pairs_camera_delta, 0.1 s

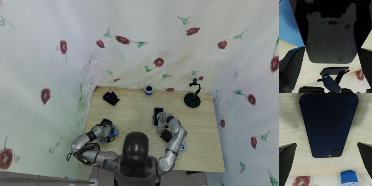R 151 179 1229, -1 16 99, -100 -8 0, 81. L -232 246 1168, -17 7 98, -95 -27 -14, 70. Camera 1206, 1 -48 -87

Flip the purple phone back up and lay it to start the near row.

R: position x=-10 y=+2 z=-15 rotation rx=-4.1 ry=-3.3 rz=+3.7 grip=+1 | L: position x=+21 y=-12 z=-25 rotation rx=-1.2 ry=+1.3 rz=-0.8 grip=-41
